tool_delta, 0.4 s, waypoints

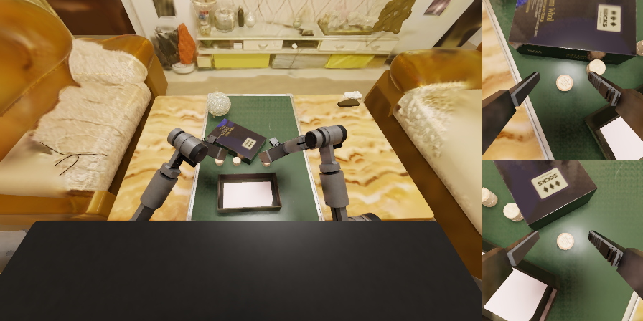R 127 609 420, -23 87 44, 89 -1 46, 71. L -104 608 431, 22 86 46, 90 0 -43, 72. Base. Camera 696, 1 85 53, 100 -1 0

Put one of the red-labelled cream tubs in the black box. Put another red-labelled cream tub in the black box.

R475506552501501501499 L467506554500500500498 B500500500
